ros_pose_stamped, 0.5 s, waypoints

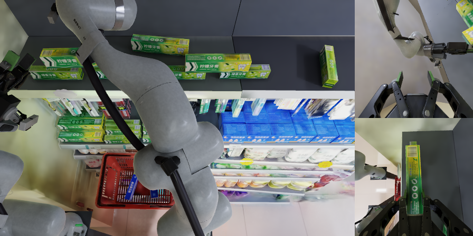R 496 99 603, -1 46 -89, 100 1 0, 40. L 308 147 775, 62 -65 43, 67 16 -72, 76. Camera -105 -222 1175, 51 0 -86, 0 -100 0
right_pose: {position: {x: 0.4955, y: 0.0994, z: 0.6032}, orientation: {x: -0.684, y: -0.689, z: -0.168, w: 0.171}}
right_gripper: {position: 0.0402}
left_pose: {position: {x: 0.3076, y: 0.1472, z: 0.7751}, orientation: {x: -0.031, y: 0.531, z: -0.647, w: 0.547}}
left_gripper: {position: 0.0763}

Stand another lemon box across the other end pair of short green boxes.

right_pose: {position: {x: 0.4953, y: 0.0992, z: 0.5753}, orientation: {x: -0.686, y: -0.685, z: -0.174, w: 0.174}}
right_gripper: {position: 0.0009}
left_pose: {position: {x: 0.3103, y: 0.1477, z: 0.7756}, orientation: {x: -0.033, y: 0.531, z: -0.647, w: 0.546}}
left_gripper: {position: 0.0759}
